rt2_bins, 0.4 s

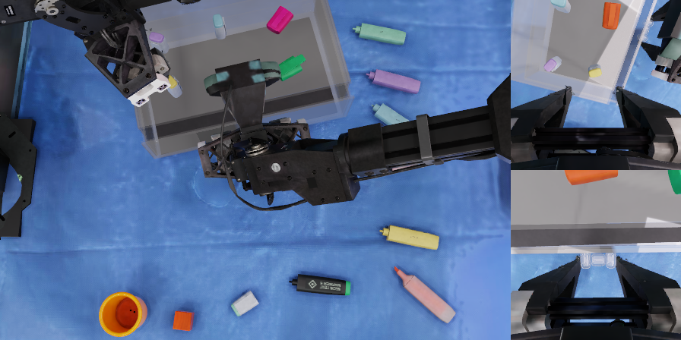R 59 33 49, 46 10 -88, 24 -97 1, 41. L 118 158 192, 10 -23 -97, -87 -48 2, 53. Camera -166 1 782, 23 3 -97, 1 -100 -3

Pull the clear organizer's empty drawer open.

0 86 117 129 128 128 128 154 129 123 114 169 152 153 64
